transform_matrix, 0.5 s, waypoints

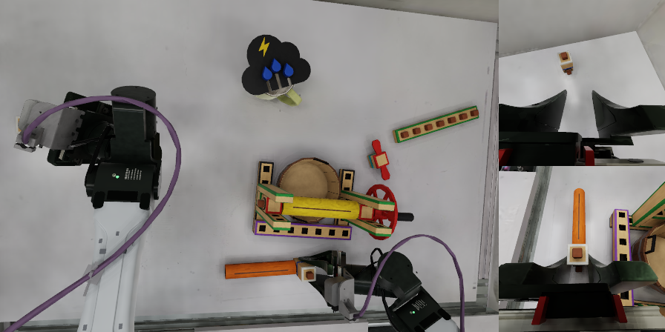R 189 -38 29, -6 90 -43, 100 6 0, 31. L 484 417 89, 31 82 -48, 95 -30 9, 52. Camera 449 208 702, -5 -17 -98, 4 -99 16
right matrix: -0.022 0.998 -0.057 0.189 0.432 0.061 0.900 -0.038 0.902 -0.005 -0.432 0.029; gripper: 0.031
left matrix: 0.071 0.948 0.310 0.484 0.484 -0.305 0.821 0.417 0.872 0.091 -0.480 0.089; gripper: 0.052

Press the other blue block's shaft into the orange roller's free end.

right matrix: -0.023 0.998 -0.059 0.189 0.431 0.063 0.900 -0.038 0.902 -0.005 -0.431 0.029; gripper: 0.019
left matrix: 0.015 1.000 0.012 0.474 0.471 -0.018 0.882 0.460 0.882 -0.008 -0.471 0.071; gripper: 0.053
